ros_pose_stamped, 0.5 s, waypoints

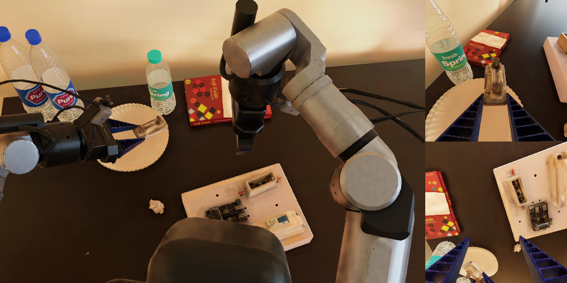R 442 -22 175, 0 3 -100, -98 -17 0, 79. L 462 209 96, 54 -72 -44, -80 -60 0, 36. Camera -41 -34 994, 49 7 -87, 14 -99 0
right_pose: {position: {x: 0.4421, y: -0.0216, z: 0.1747}, orientation: {x: -0.766, y: 0.643, z: 0.010, w: 0.012}}
right_gripper: {position: 0.0794}
left_pose: {position: {x: 0.4620, y: 0.2092, z: 0.0961}, orientation: {x: 0.757, y: -0.380, z: 0.475, w: 0.237}}
left_gripper: {position: 0.0364}

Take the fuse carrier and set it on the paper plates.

right_pose: {position: {x: 0.4419, y: -0.0216, z: 0.1745}, orientation: {x: -0.766, y: 0.642, z: 0.010, w: 0.011}}
right_gripper: {position: 0.0799}
left_pose: {position: {x: 0.4779, y: 0.2717, z: 0.0578}, orientation: {x: 0.793, y: -0.296, z: 0.499, w: 0.185}}
left_gripper: {position: 0.0000}
